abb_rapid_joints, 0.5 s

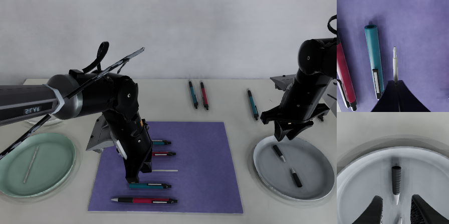R joints 5 114 -86 -1 67 -6, 390 -254 73, -1 -1 -100, 21 -98 0, 25. L joints -34 106 -75 -10 56 -117, 304 62 54, -2 -19 -98, 100 0 -2, 2. Camera 15 2 512, 71 3 -70, 3 -100 -1
T_ROB_R: MoveAbsJ [5.4,114.4,-86.3,-0.7,67.2,-5.8], vmax, fine, tool0;
T_ROB_R: g_MoveTo 25.0;
T_ROB_L: MoveAbsJ [-33.6,106.0,-75.3,-10.1,55.8,-117.0], vmax, fine, tool0;
T_ROB_L: g_MoveTo 2.2;

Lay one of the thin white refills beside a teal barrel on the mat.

T_ROB_R: MoveAbsJ [5.1,121.1,-87.2,-0.8,66.9,-3.9], vmax, fine, tool0;
T_ROB_R: g_MoveTo 26.1;
T_ROB_L: MoveAbsJ [-33.7,109.6,-72.4,-9.0,50.0,-117.4], vmax, fine, tool0;
T_ROB_L: g_MoveTo 0.0;
